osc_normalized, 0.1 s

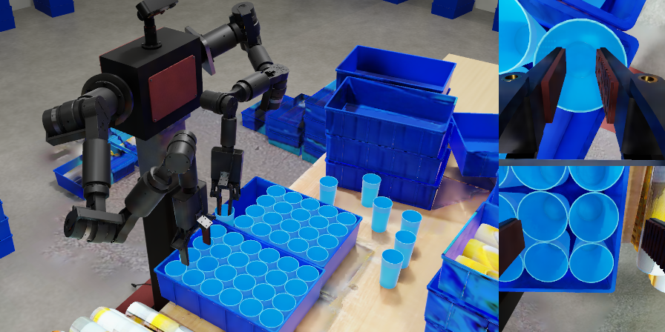R 446 -430 195, 3 1 -100, 2 -100 -1, 86. L 347 -171 115, 7 -21 -98, -92 -39 2, 25. Camera 1207 -1295 1268, -46 68 -56, 83 56 0

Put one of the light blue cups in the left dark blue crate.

[0.000, 0.000, 0.000, 0.000, 0.000, 0.000, -1.00, 0.005, 0.005, -0.023, 0.000, 0.000, 0.000, 0.23]
